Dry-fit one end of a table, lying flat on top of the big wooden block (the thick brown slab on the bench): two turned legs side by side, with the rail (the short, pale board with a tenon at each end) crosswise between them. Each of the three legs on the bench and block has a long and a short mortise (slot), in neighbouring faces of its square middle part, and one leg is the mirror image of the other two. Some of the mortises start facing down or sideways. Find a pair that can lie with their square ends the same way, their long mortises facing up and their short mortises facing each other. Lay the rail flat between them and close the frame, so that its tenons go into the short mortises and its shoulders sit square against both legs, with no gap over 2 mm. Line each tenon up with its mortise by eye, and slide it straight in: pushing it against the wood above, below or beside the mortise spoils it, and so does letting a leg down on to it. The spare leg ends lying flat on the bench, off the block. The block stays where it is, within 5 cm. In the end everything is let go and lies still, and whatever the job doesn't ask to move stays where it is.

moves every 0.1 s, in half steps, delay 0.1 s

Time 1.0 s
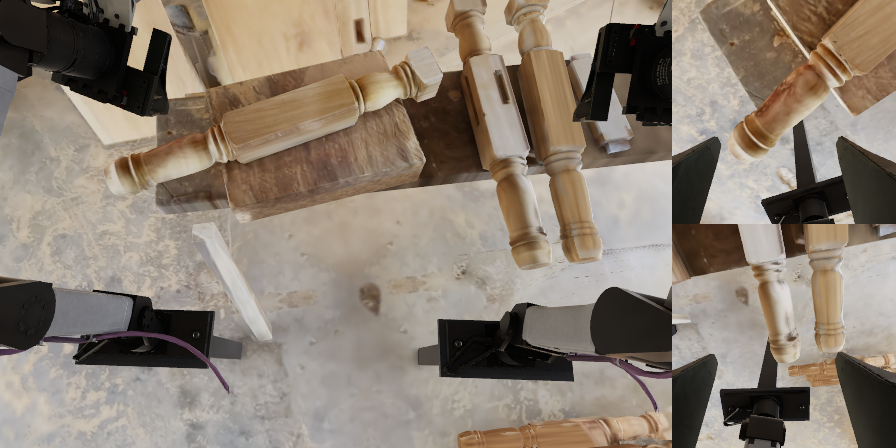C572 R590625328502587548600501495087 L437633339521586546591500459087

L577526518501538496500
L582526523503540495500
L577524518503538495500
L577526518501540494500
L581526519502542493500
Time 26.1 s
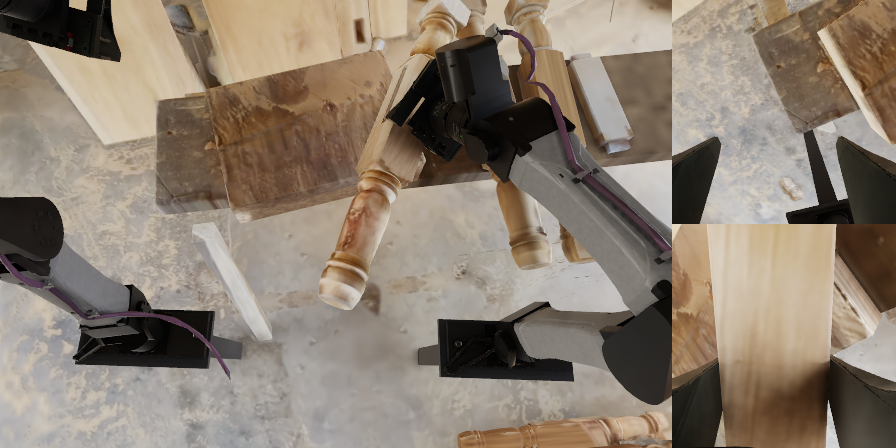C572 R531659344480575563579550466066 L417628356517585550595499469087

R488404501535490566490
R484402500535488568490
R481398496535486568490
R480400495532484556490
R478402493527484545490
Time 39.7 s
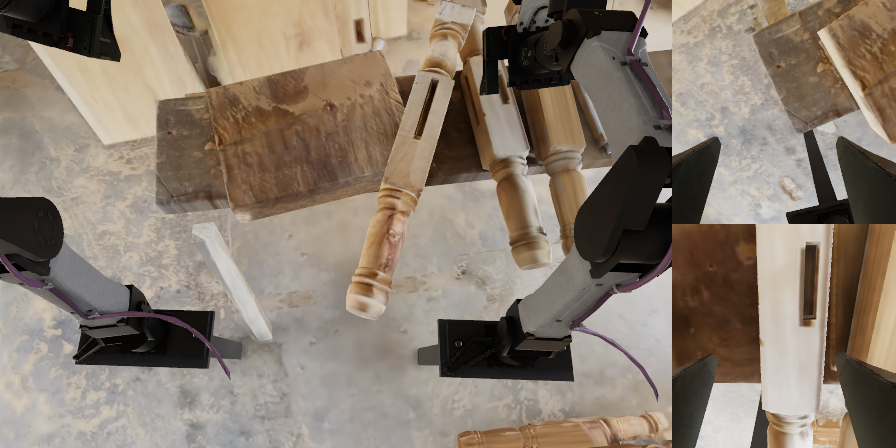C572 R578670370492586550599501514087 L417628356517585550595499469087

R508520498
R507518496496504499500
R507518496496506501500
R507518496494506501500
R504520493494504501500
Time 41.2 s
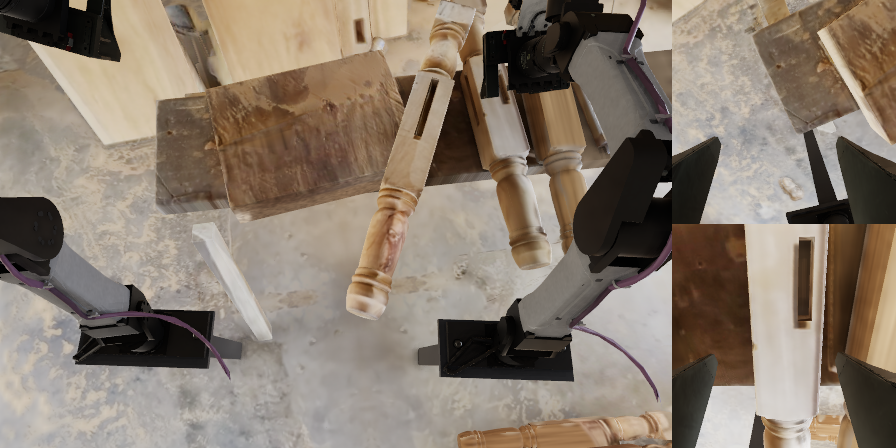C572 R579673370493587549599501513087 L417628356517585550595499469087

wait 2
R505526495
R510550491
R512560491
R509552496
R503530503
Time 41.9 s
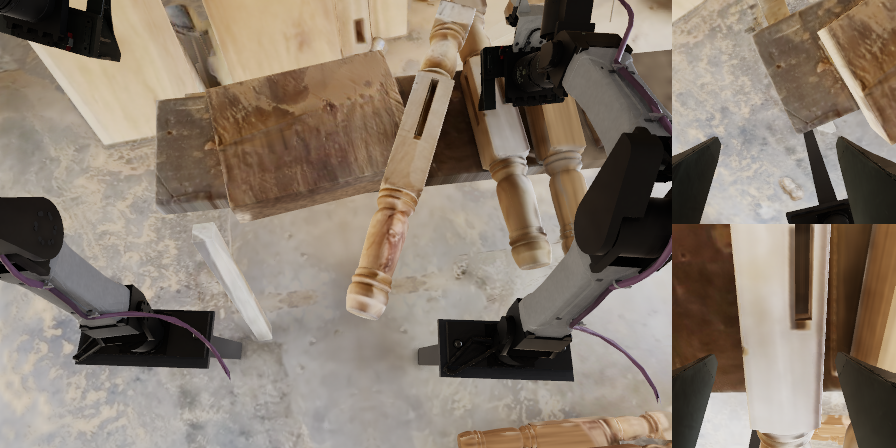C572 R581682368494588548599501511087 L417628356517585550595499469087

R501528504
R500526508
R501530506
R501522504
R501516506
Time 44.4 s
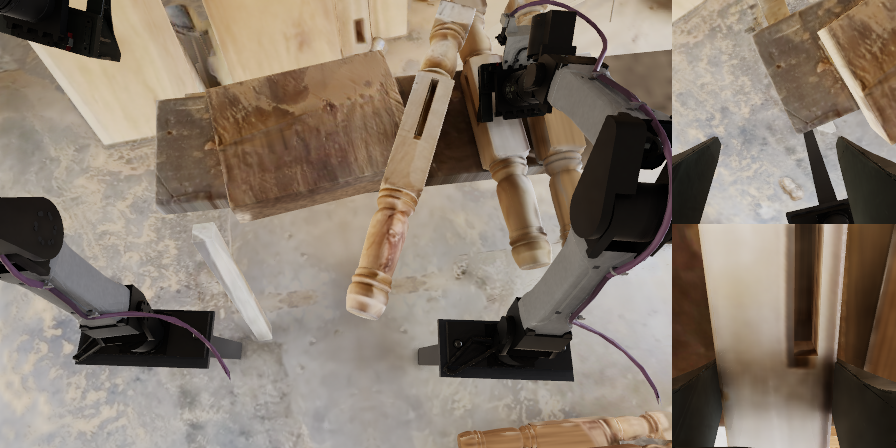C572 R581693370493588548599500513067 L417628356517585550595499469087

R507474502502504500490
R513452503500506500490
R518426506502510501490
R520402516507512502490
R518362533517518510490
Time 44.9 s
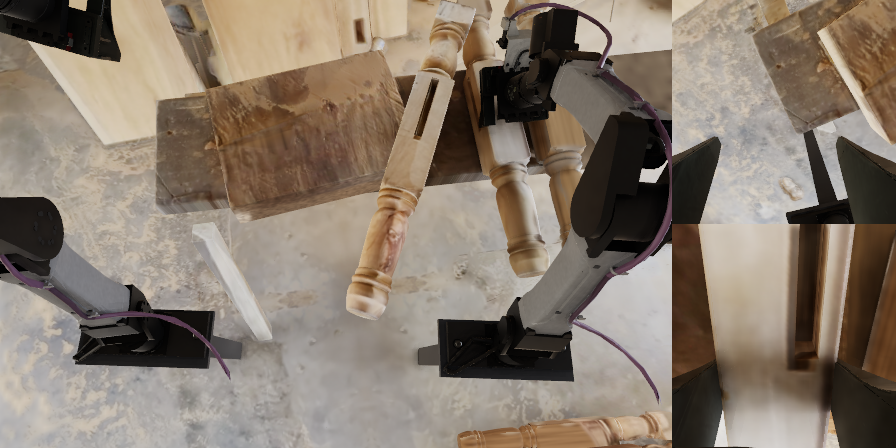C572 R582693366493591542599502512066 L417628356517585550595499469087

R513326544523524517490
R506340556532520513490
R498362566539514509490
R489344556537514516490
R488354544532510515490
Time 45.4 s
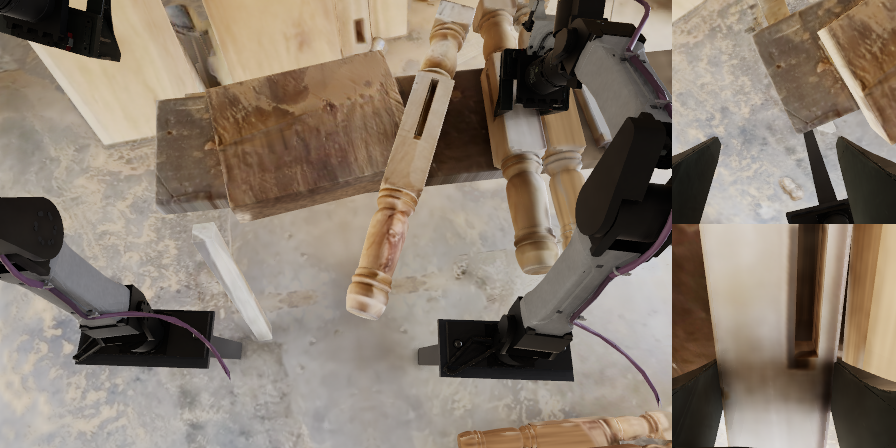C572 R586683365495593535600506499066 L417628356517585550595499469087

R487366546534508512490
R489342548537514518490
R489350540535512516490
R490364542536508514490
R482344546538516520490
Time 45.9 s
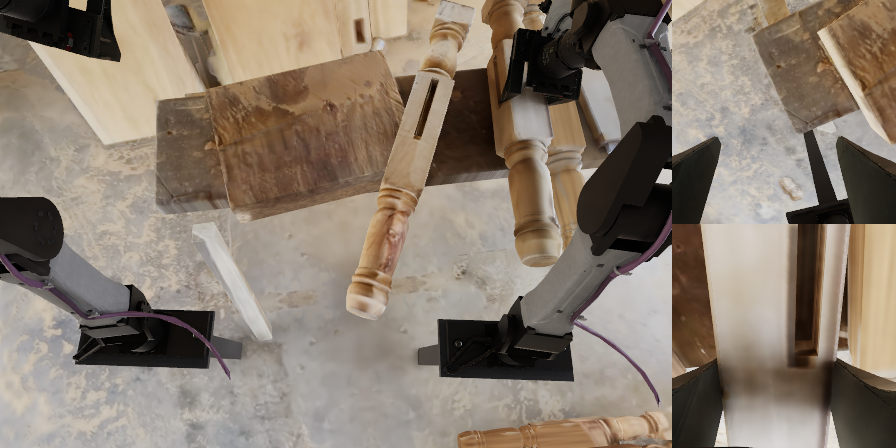C572 R586673366492593536599512492066 L417628356517585550595499469087

R478354538535512518490
R471324542539522525490
R475346539538516522490
R466334537540522529490
R469360532537516524490
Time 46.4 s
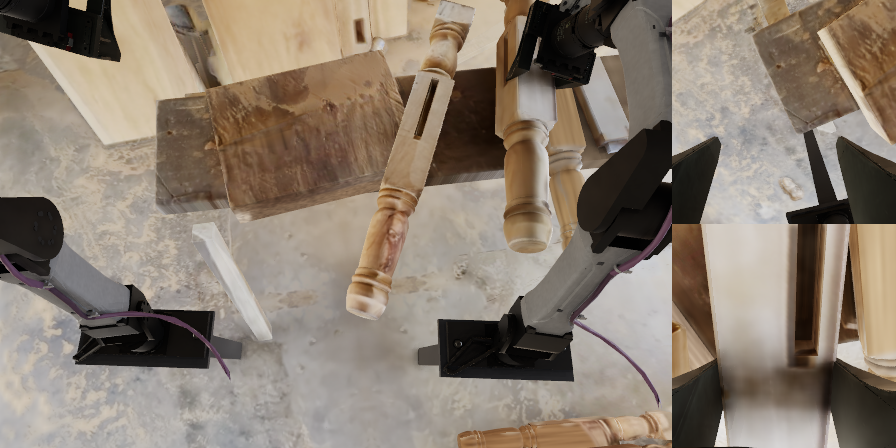C572 R585663368490592538597518483066 L417628356517585550595499469087

R461346526536522530490
R438338525536526539490
R442350524537520532490
R428342526540522538490
R436360518536514530490
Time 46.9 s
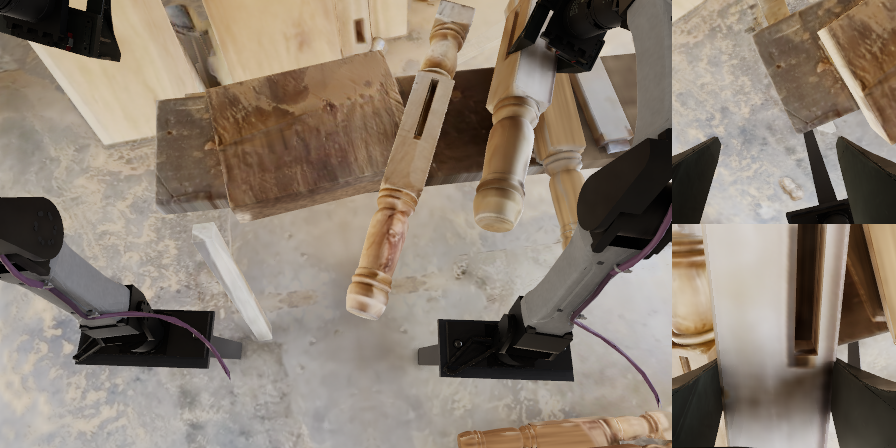C572 R581652371487588545589530467066 L417628356517585550595499469087

R442368514535506526490
R424370508537502526490
R432374506536498522490
R410372503539498525490
R424374500539498523490
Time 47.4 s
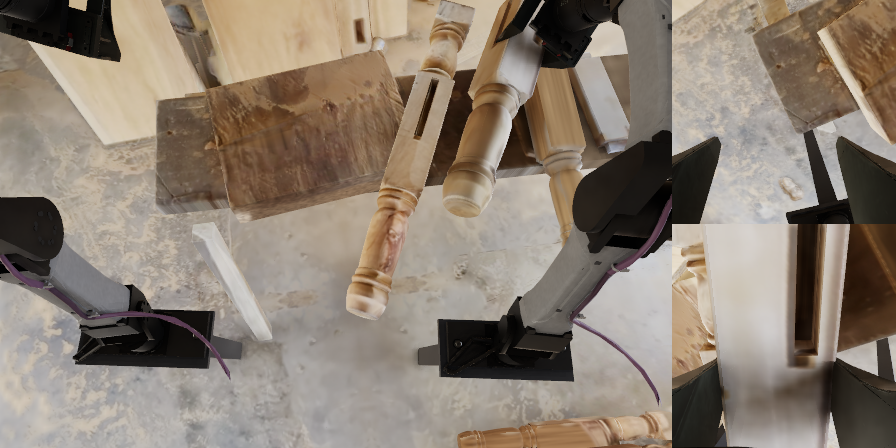C572 R575649373484587547584537461066 L417628356517585550595499469087

R410370495538498528490
R428368485535498524490
R443366485536498522490
R457362486537496518490
R466360486539496517490
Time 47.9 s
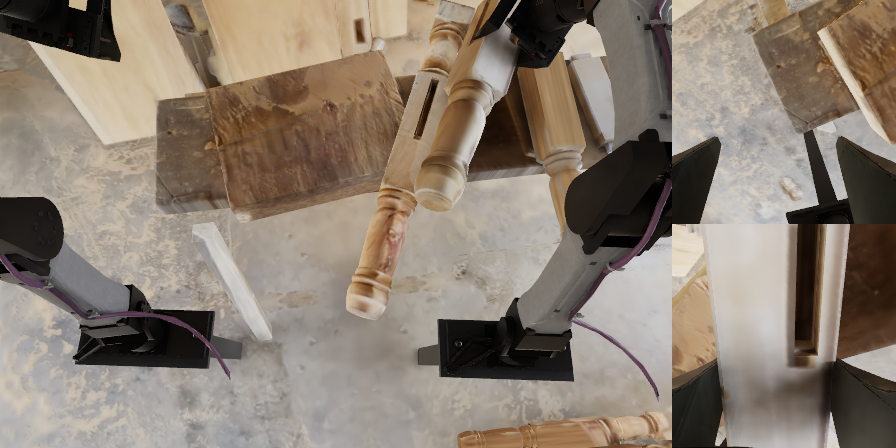C572 R567650374480586547582541459066 L417628356517585550595499469087

R468360487539496515490
R468360485539496515490
R470366485538494513490
R442380483535494516490
R418406483529492518490
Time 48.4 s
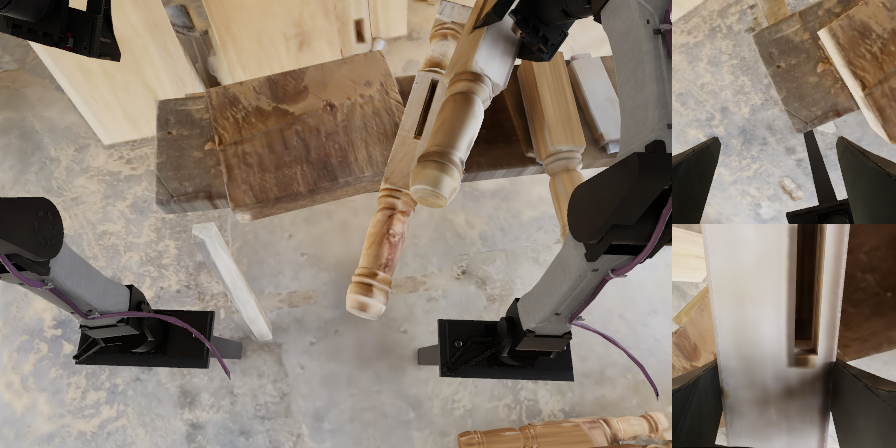C572 R565645375478582553580546461066 L417628356517585550595499469087

R401438481519494520490
R425474479508496517490
R433496479500500516490
R437500487501502514490
R430488490506504515490
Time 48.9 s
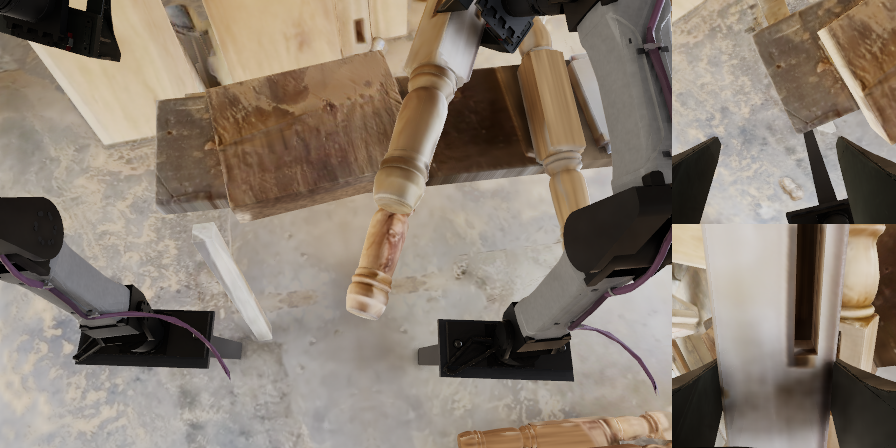C572 R547635373466572560576559473066 L417628356517585550595499469087

R450476490509506510490
R445468485509504512490
R441466486512506514490
R432464490514506515490
R450468490511506512490
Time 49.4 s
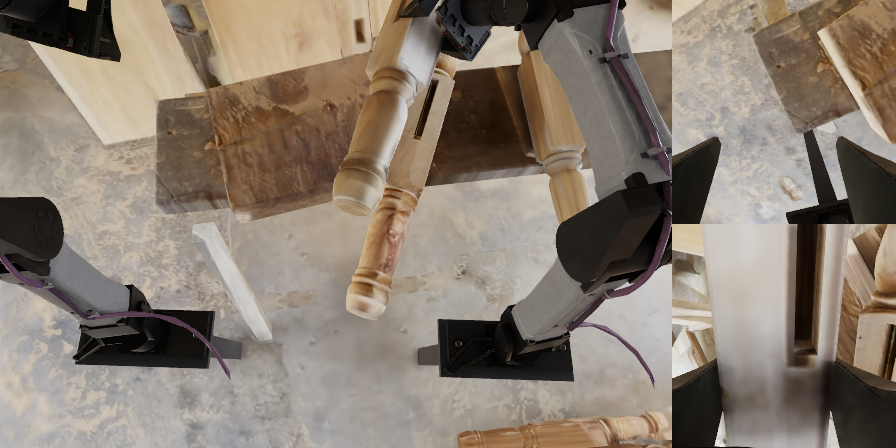C572 R532637373459568561571566475066 L417628356517585550595499469087

R450470488507506513490
R446470490510506514490
R435466495513508518490
R453468495511508512490
R451470491509508512490
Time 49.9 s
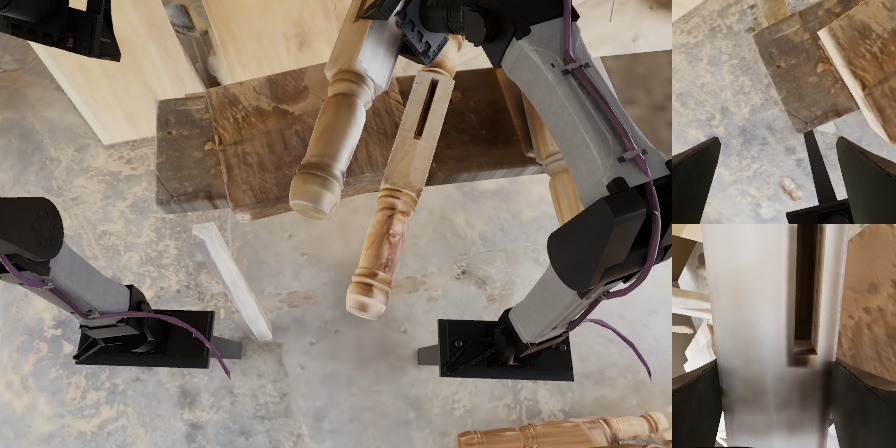C572 R518637372453563562566572477066 L417628356517585550595499469087

R446472499512508514490
R435472504512510516490
R456474505511510512490
R452486506507510511490
R447500511507510511490
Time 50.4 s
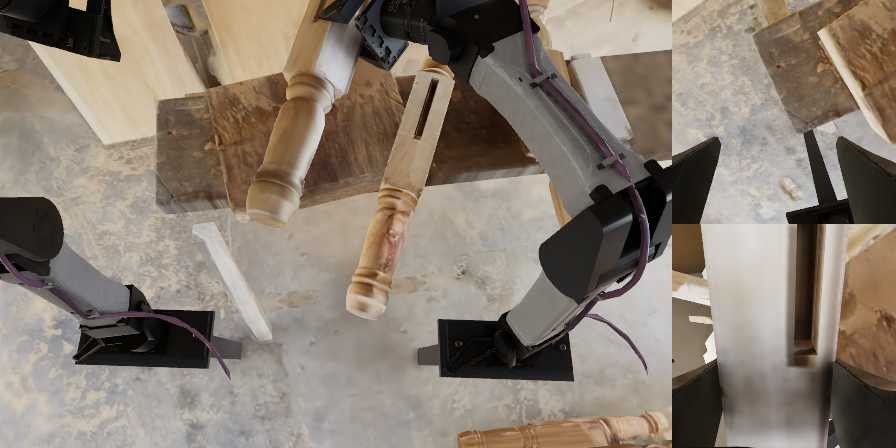C572 R502634368445555563559579482066 L417628356517585550595499469087

R434506516507512511490
R451512518504512507490
R449530519501512506490
R445536526501514506490
R438538532504516507490
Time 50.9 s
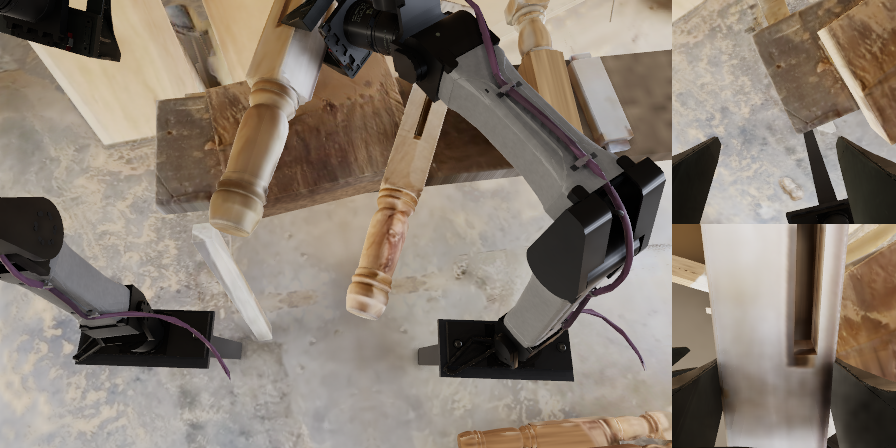C572 R490633366440550563554583485066 L417628356517585550595499469087

R457532527503516503490
R455532525503516503490
R451528528505518503490
R440528533508520506490
R459518533507518504490
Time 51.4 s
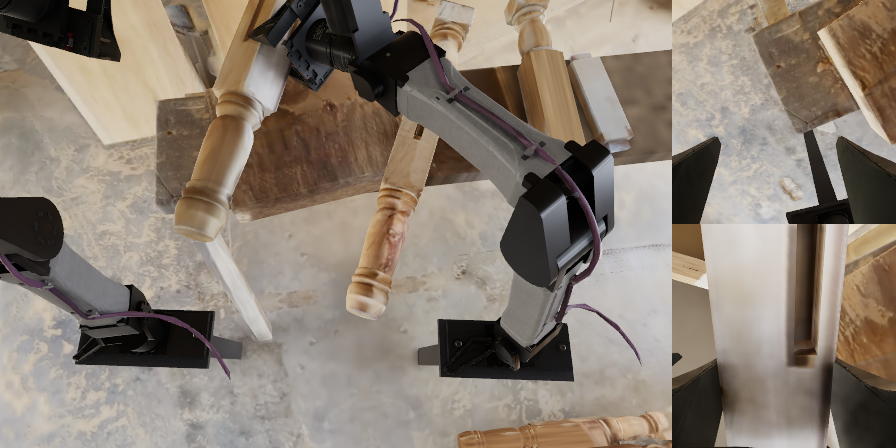C572 R477641366439548562551585485066 L417628356517585550595499469087

R457510533510518506490
R457496535512518507490
R454482540515520511490
R459474541515520509490
R469462541517518510490
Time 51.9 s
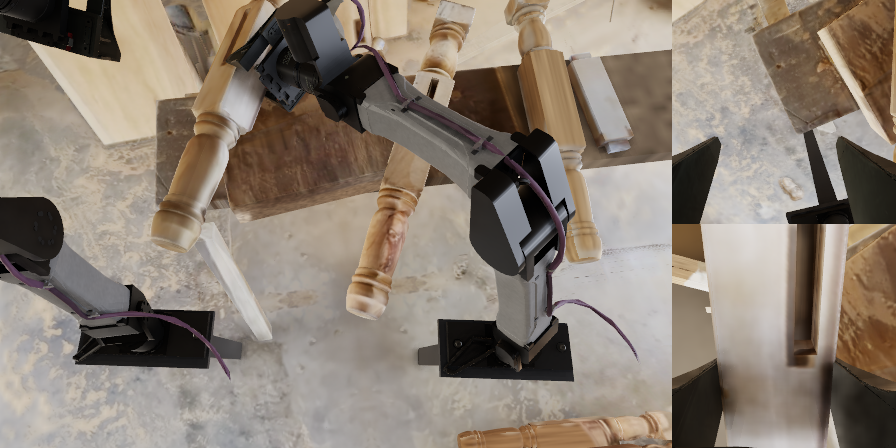C572 R465655365440552561552583481066 L417628356517585550595499469087

R473452542519518512490
R477444543519518512490
R482442546519520512490
R484444543519518512490
R484448543517518512490
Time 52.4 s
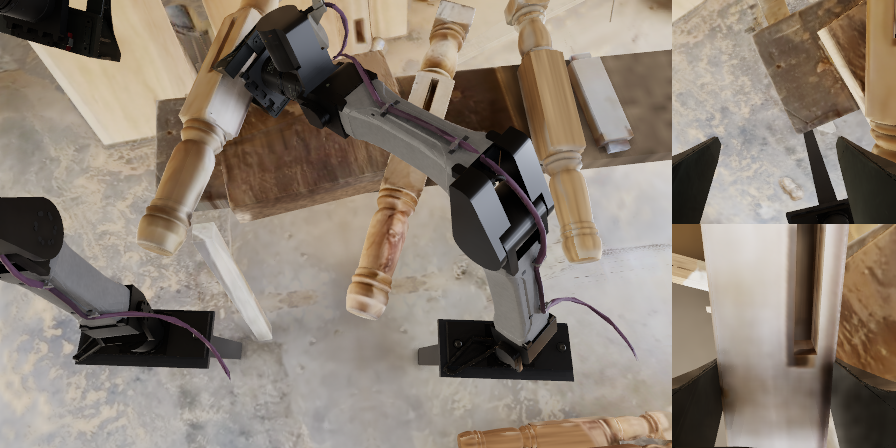C572 R460658364439551561551584481066 L417628356517585550595499469087

R483450541517518510490
R483452539517518510490
R487448538517518510490
R491442539517516510490
R496438542517516512490
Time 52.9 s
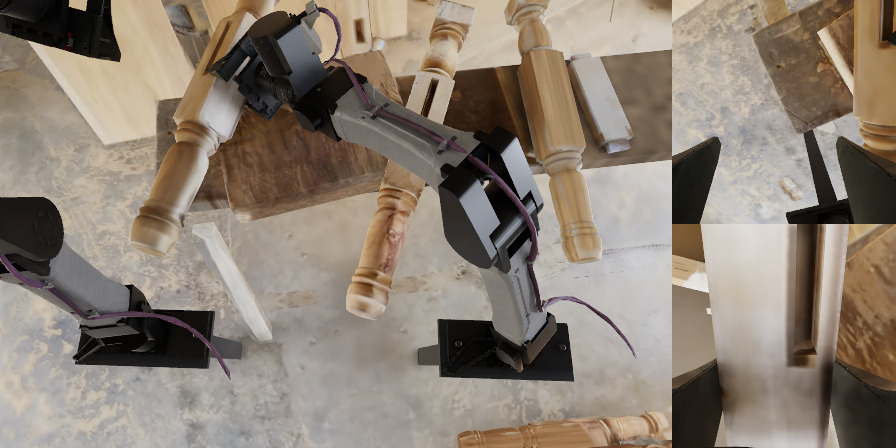C572 R457660364440551561551584481066 L417628356517585550595499469087

R498434544519516512490
R500436541519516512490
R500438541517516510490
R503444536515516509490
R505458530512514505490
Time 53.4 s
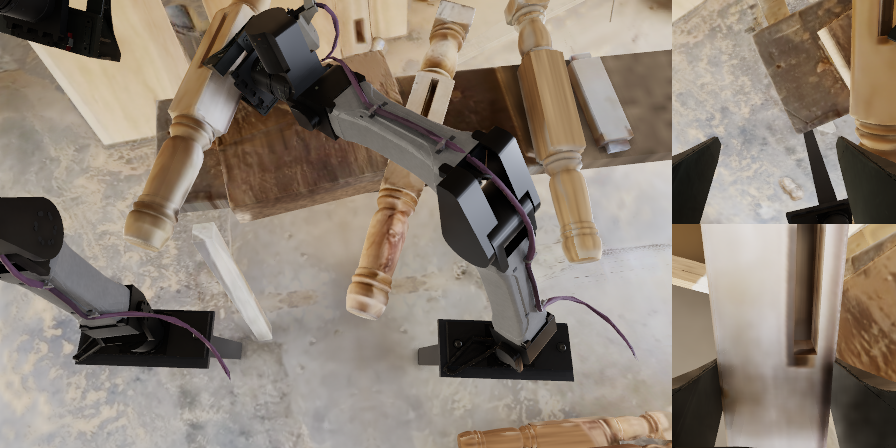C572 R455656367439547564548586483066 L417628356517585550595499469087

R507480519507510502490
R508498508502506500490
R505506503
R504506499
R502506500
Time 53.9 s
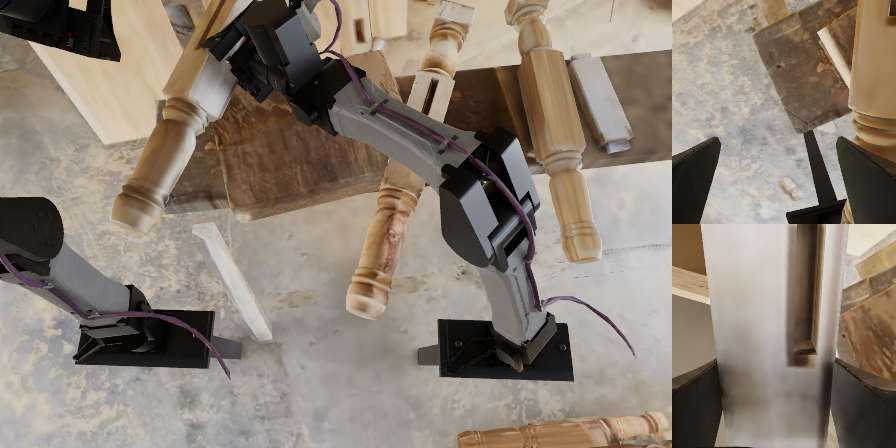C572 R456651370442542570545588485066 L417628356517585550595499469087

R501506498
R501506498
R501506498
R501506498
R499506496
R499506496
R501506498
R501506498
R500528498
R498552499497496497490
R497574497495494495490
R497588497494494493490
R495590495492494492490
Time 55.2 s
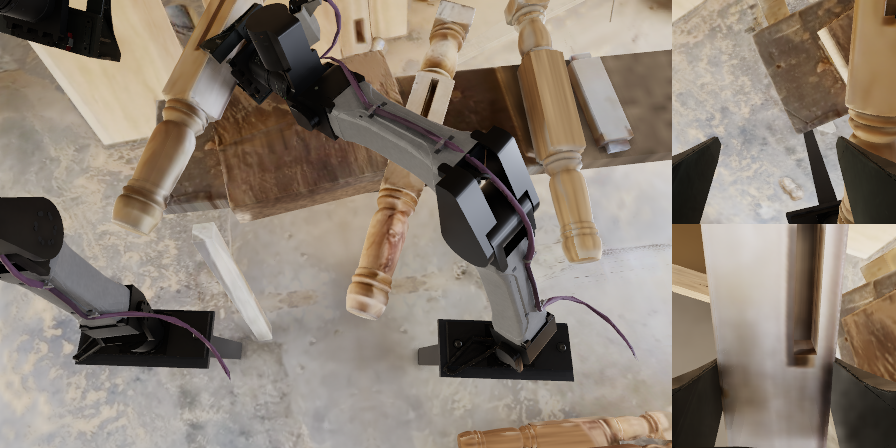C572 R455653370441539570543589487066 L417628356517585550595499469087

R497586495491494490490
R499574494494494491490
R499552494497496495490
R499542496499496494490
R499538496499496496490
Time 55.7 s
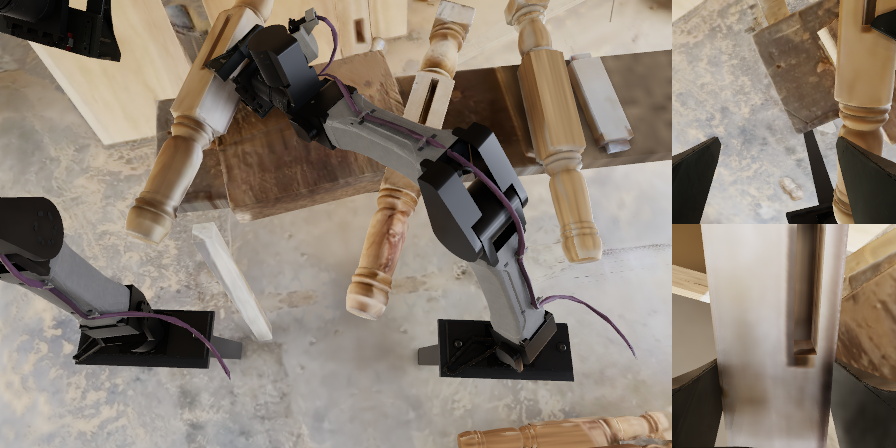C572 R454664370441542568545588485066 L417628356517585550595499469087

R499540496499496496490
R501548494496496493490
R501556494494496491490
R501558494494496491490
R501552494496496493490
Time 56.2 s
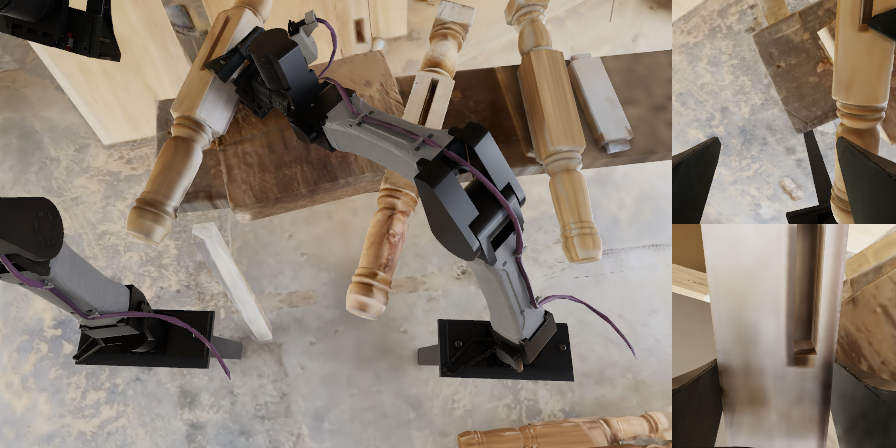C572 R454665371440541569544589486066 L417628356517585550595499469087

R502542493496496493490
R502534493497496495490
R501528494499496494490
R501528494497496495490
R502528493497496495490
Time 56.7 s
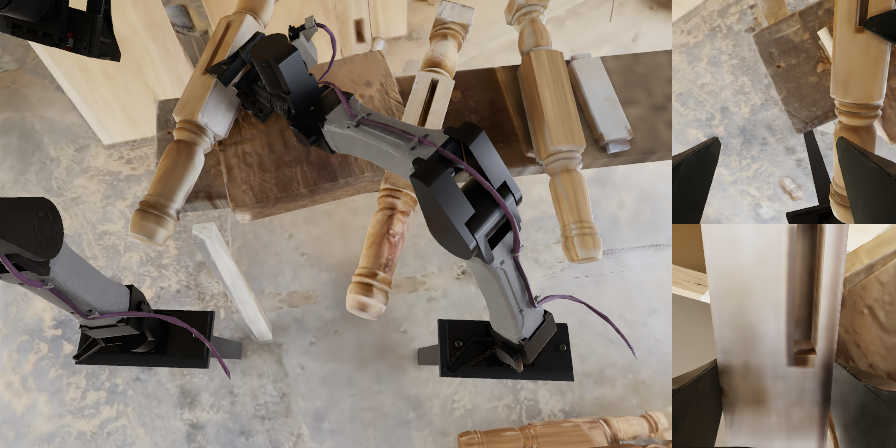C572 R454668370440542568545588485066 L417628356517585550595499469087

R502526493497496495490
R501524496499498494490
R503524497497498495490
R503522497
R503522497
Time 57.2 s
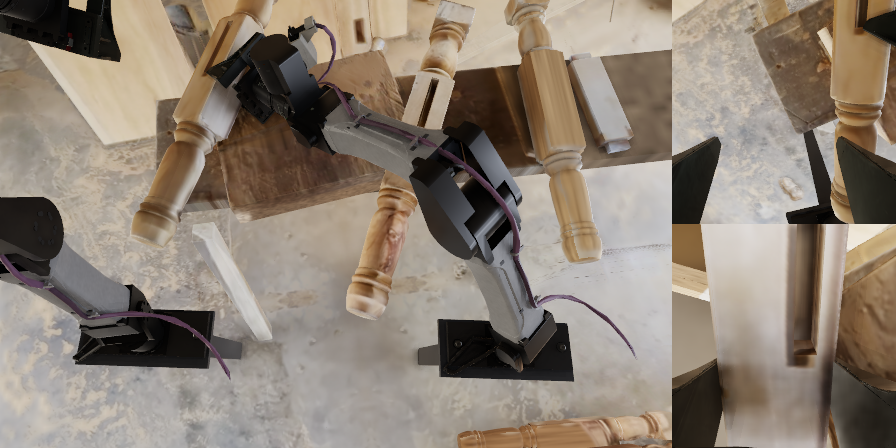C572 R454668370439542568545588486066 L417628356517585550595499469087

R501522498
R501520498
R501520498
R501520498
R501518498
R501518498
R501518498
R501518498
R501516498
R501516498
R501516498
R501516498
R502516500
R502514500
R502514500
R502514500
R502514500
R502514500
R502514500
R502512500
R502512500
R502512500
R502512500
R502512500
R502512500
R502512500
R502510500
R502510500
R502510500
R502510500
R502510500500500498514
R502510500500500498510
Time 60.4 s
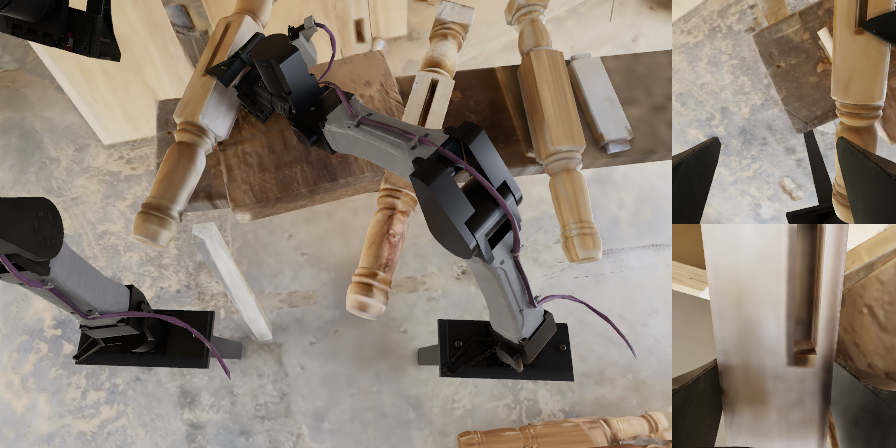C572 R454668370439542567545588486066 L417628356517585550595499469087

R501510498500500498509
R500492500
R502492500
R502492501
R502492500502502501512
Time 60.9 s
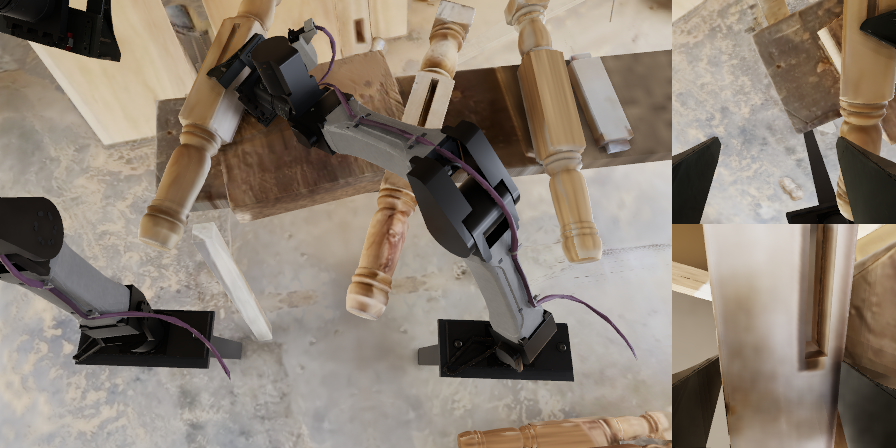C572 R454671370439543567546588485076 L417628356517585550595499469087

R502492500502502501512
R504496499500502500508
R506502501
R506500501
R506500499
R510500498495502489500
R514498497492502477500
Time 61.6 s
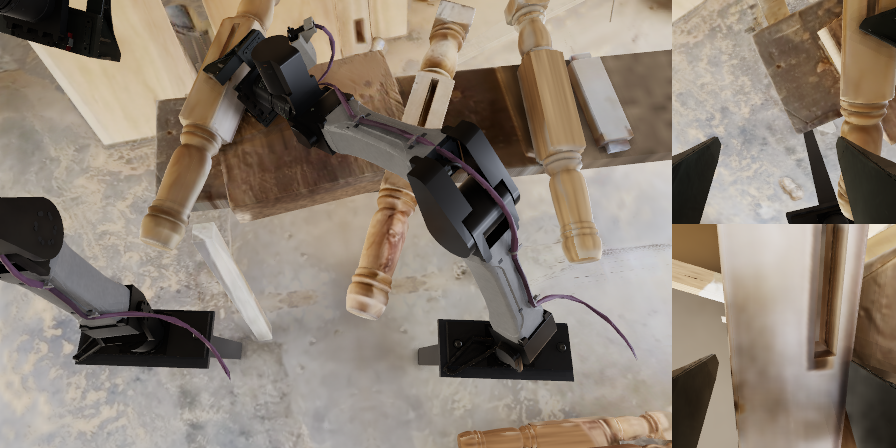C572 R453669370438541567545588487086 L417628356517585550595499469087

R520492497493502473500
R524490498498500474500
R536488495504500481500
R546488493505500486500
R551480490503500487500
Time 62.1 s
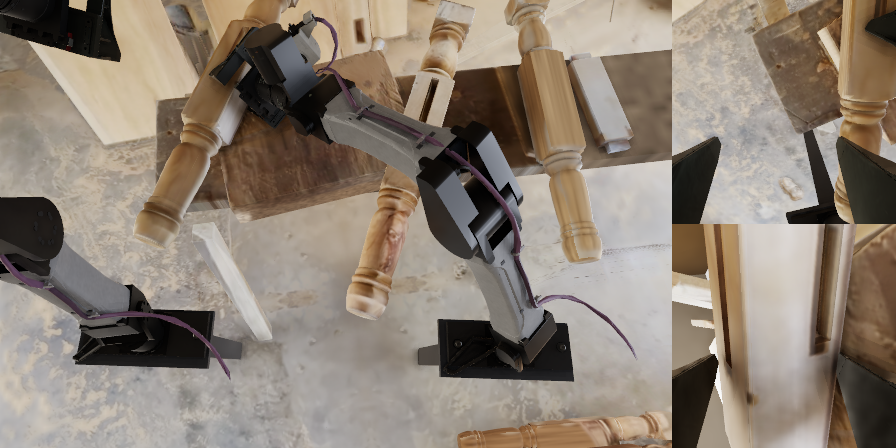C572 R458670368446555564557580480086 L417628356517585550595499469087

R553470489501498485500
R558432492499500480500
R560392494501500477500
R568354516509498479500
R543362531519498495500
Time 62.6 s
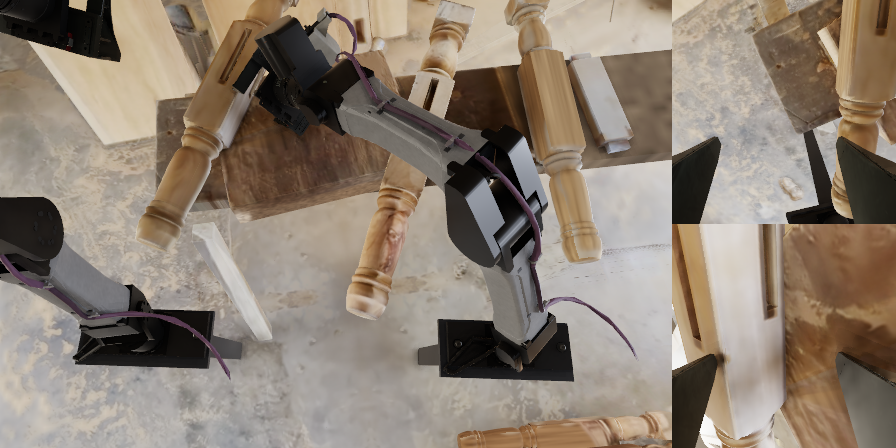C572 R468670362456569557570566474088 L417628356517585550595499469087

R547338548525498502500
R529360534522498507500
R531358544527498510500
R540370546527496510500
R554368551529496507500
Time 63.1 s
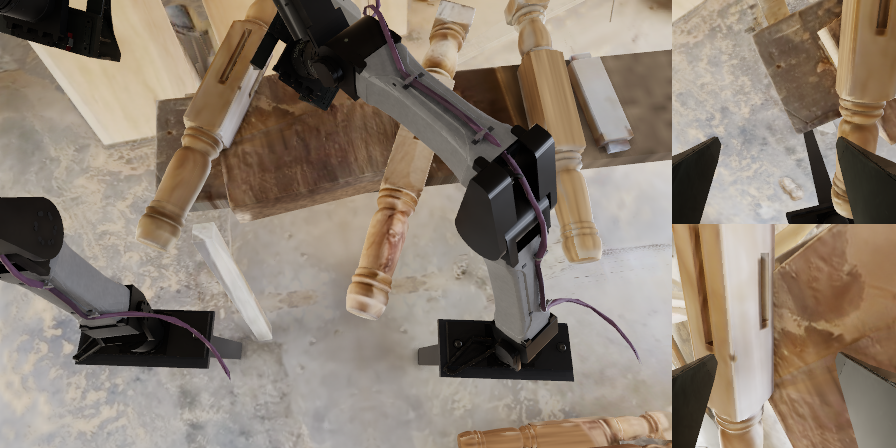C572 R480660367465574557579556475088 L417628356517585550595499469087

R540370544528496512500
R539364540528492512500
R542362537528490512500
R547356542530490511500
R538370536528492512500
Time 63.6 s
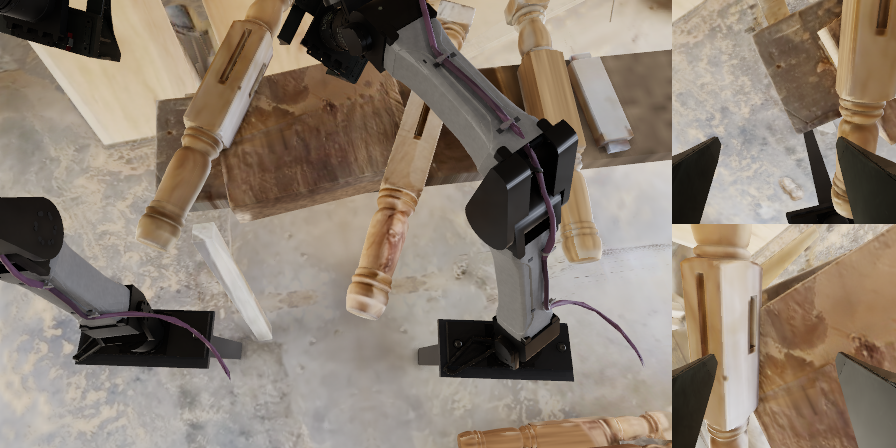C572 R491654374468573560582553479088 L417628356517585550595499469087

R539372534528490512500
R543378533527488508500
R552376537527488508500
R540388536527490508500
R543410533524490504500
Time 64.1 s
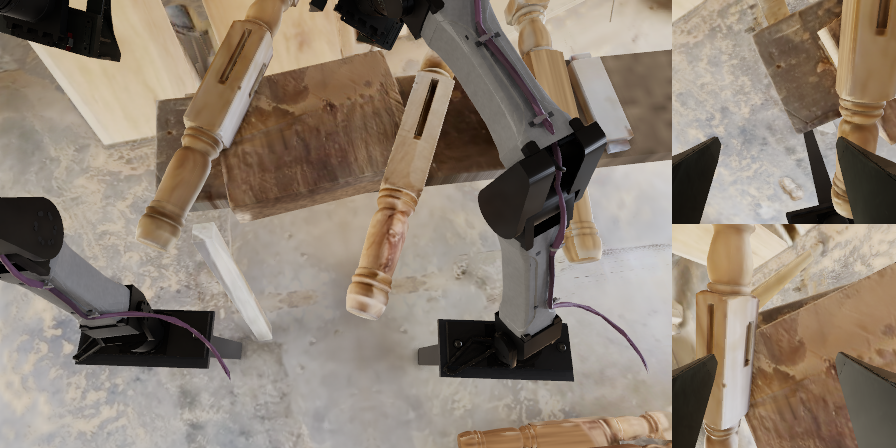C572 R505642383468569565584552485088 L417628356517585550595499469087

R549428531519490502500
R558432533518488500500
R545436532519490504500
R546446530519490502500
R552452526518488500500
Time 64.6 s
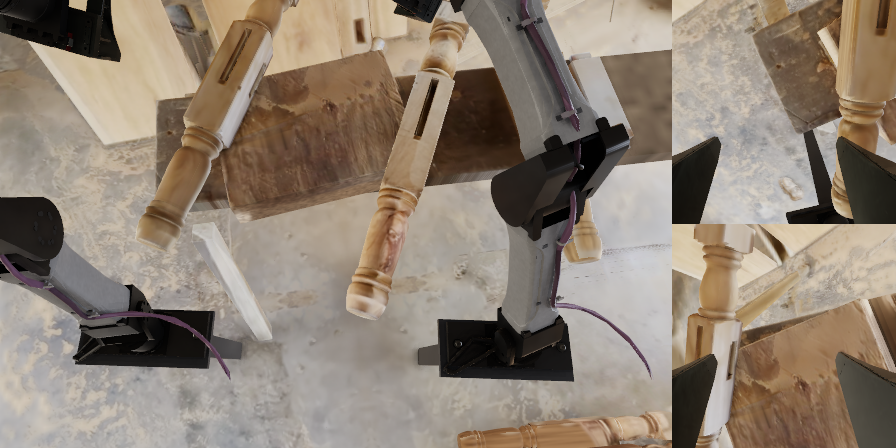C572 R518636389471567568587549490088 L417628356517585550595499469087

R560452527518488498500
R549452523518490500500
R550452521518490498500
R554454520517488496500
R563454522519486495500
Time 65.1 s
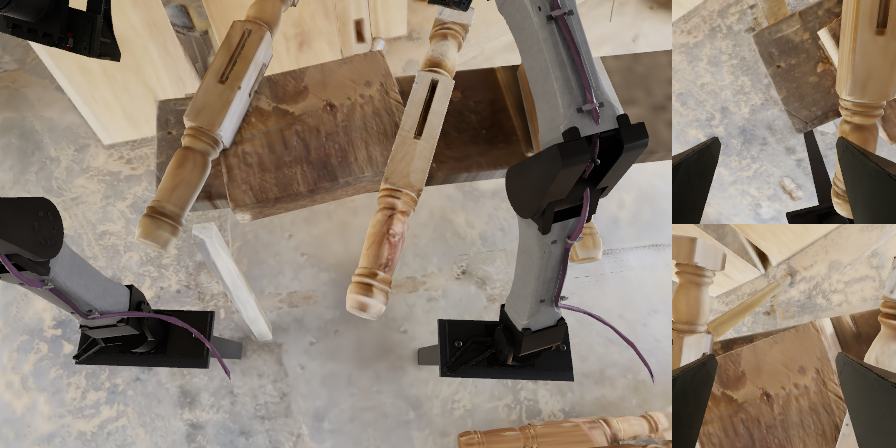C572 R532637393473567569590543493088 L417628356517585550595499469087

R552452520518490498500
R554456518518490498500
R556458517518488498500
R564462517517486496500
R551462516516490496500
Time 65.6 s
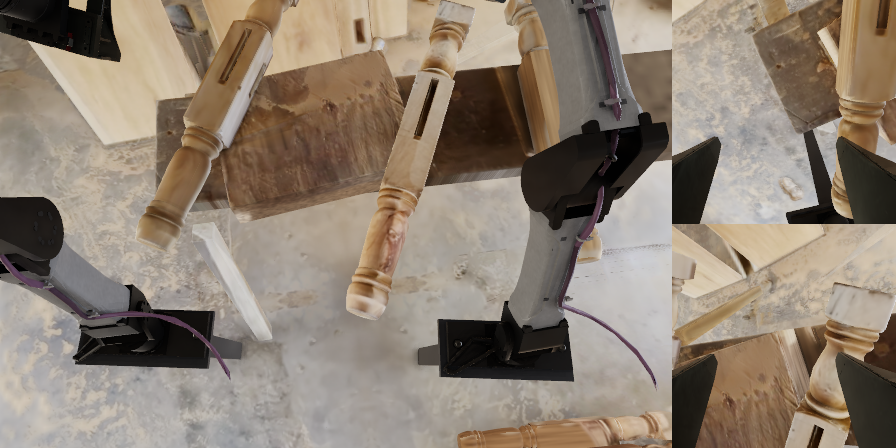C572 R546637396476567570593537497088 L417628356517585550595499469087

R552468512514490497500
R556472511513488495500
R564478511513486495500
R552478510512488497500
R553486506509488496500
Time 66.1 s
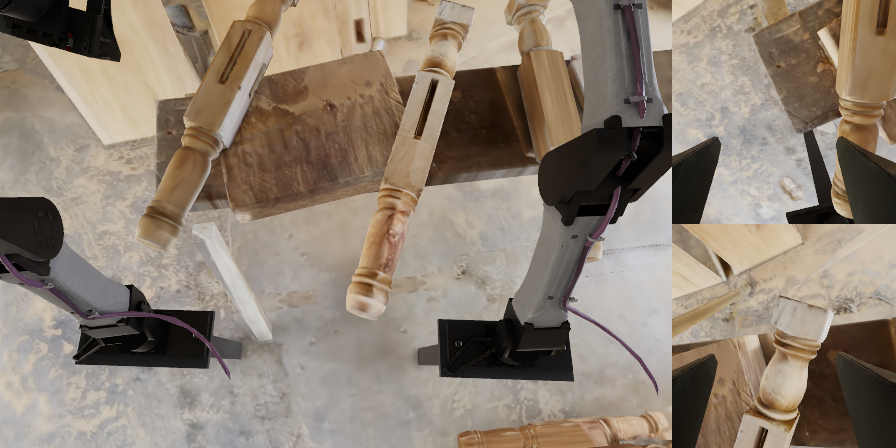C572 R560637398478567571595531500088 L417628356517585550595499469087

R554494503507488494500
R562502501505486495500
R550498504505490497500
R553500506505490497500
R555504505505488495500
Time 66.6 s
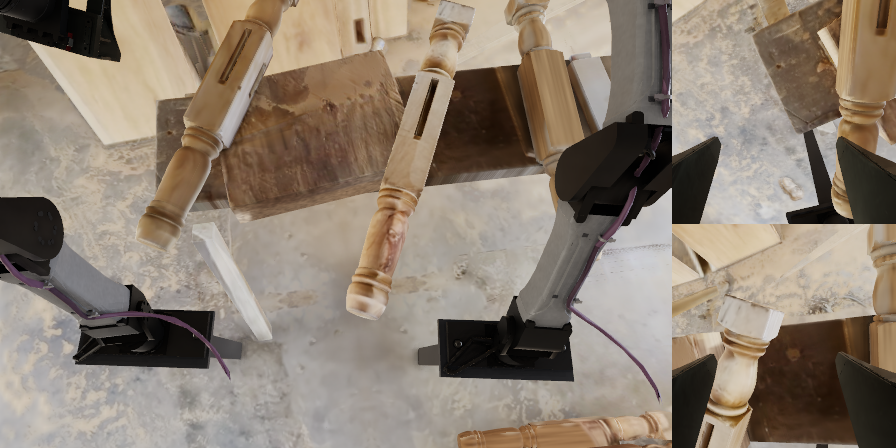C572 R576640397482568571597524502088 L417628356517585550595499469087

R563506503507486494500
R551496506507488496500
R550498504509490496500
R553504506509488496500
R559506504511488495500
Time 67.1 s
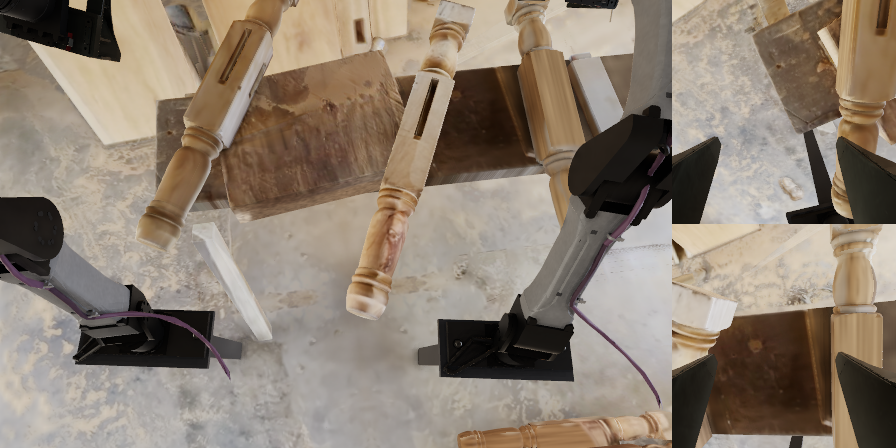C572 R590646396484572567598518504088 L417628356517585550595499469087

R548496505512490497500
R548504503512490497500
R546508501514488497500
R550516496511488495500
R540494496514490497500
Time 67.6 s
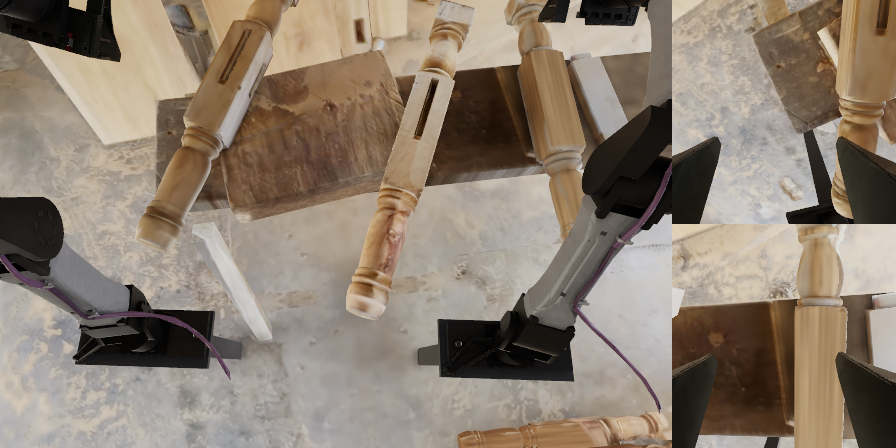C572 R601655394485574566599514507088 L417628356517585550595499469087

R541484498517490496500
R541488498519488495500
R548496492517488496500
R538476495519490495500
R539472499521490495500
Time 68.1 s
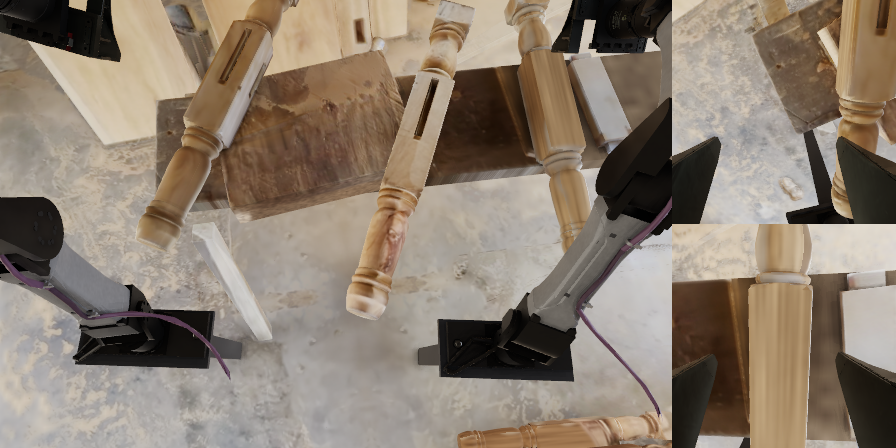C572 R613669390486577562599511509088 L417628356517585550595499469087

R541474500523490494500
R549482496521490495500
R539470499521492495500
R540472503521492495500
R536476506521490495500
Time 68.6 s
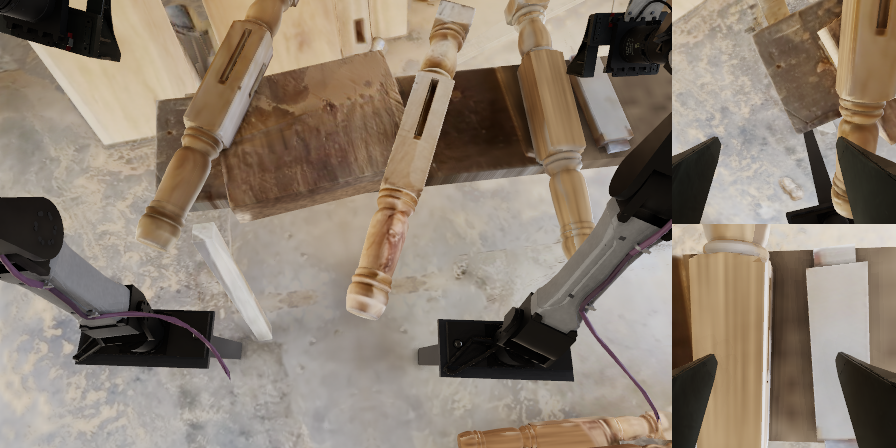C572 R623677386487577562599508511088 L417628356517585550595499469087

R534478506519490495500
R536482506517490496500
R527480510517492496500
R520484514516492498500
R514488513515492501500
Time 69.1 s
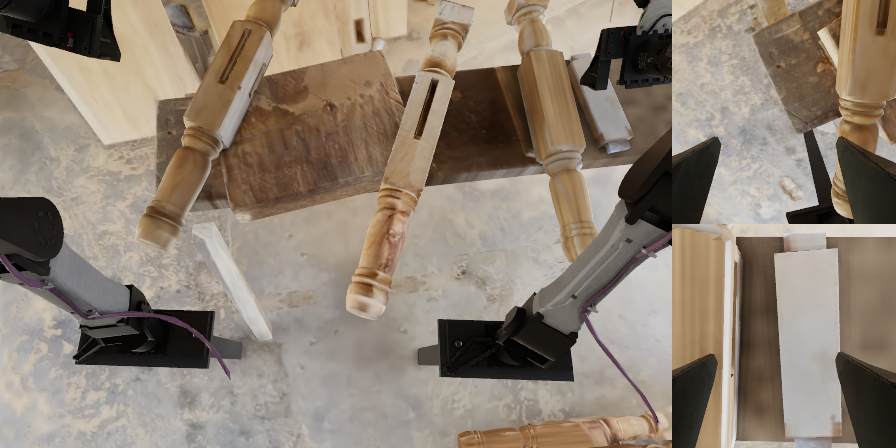C572 R631681383489576564599503514088 L417628356517585550595499469087

R514486515515494501500
R514490515513494501500
R512492516513496501500
R512492516513496503500
R512492514511496503500
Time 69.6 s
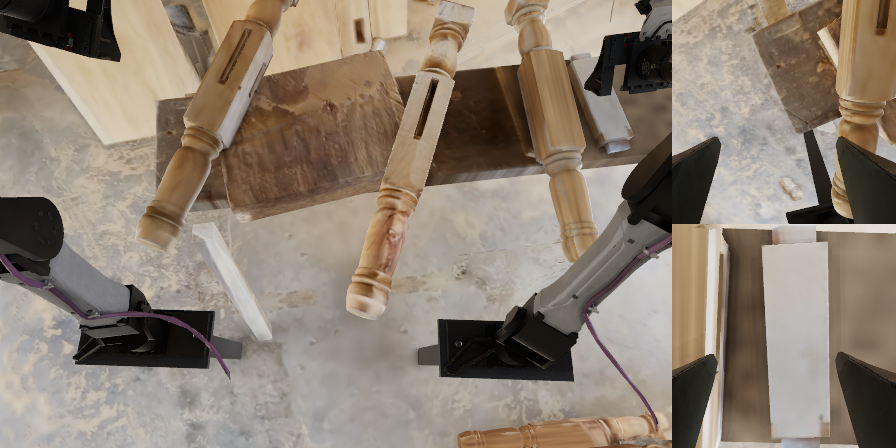C572 R634682382489575565599501516088 L417628356517585550595499469087

R510490514511496503500
R506486517511496503500
R503482520513496503500
R501480520513496503500
R501480520513496503500
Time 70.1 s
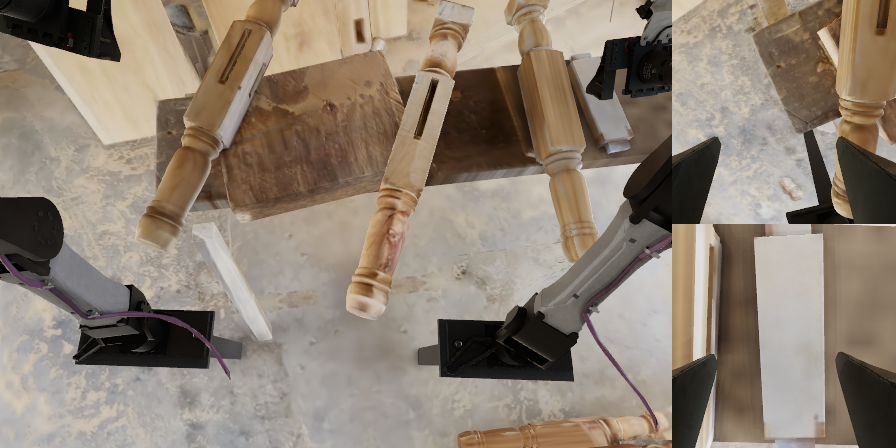C572 R635684381489575565599500516088 L417628356517585550595499469087

R500480518511496503500
R500480518512496505500
R500480516511498503500
R502480516509498502500
R500482510
